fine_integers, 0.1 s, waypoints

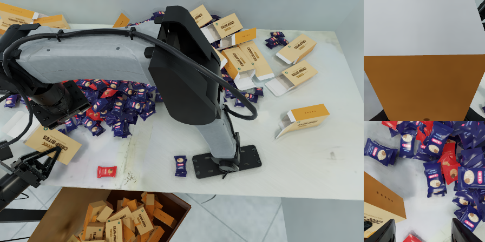R 163 -6 158, 21 20 -96, 51 -86 -7, 50. L 103 73 87, 71 -69 -17, -45 -62 64, 40. Camera -121 -246 599, 43 -7 -90, -18 -98 -1
16270,-578,15792,-28753,-7691,-3802,5013,10341,7284,8737,19025,-618,11908,3997

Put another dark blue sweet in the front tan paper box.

16487,-4406,15142,-29768,-6064,-2378,5058,10305,7234,8762,18997,-630,11908,3844
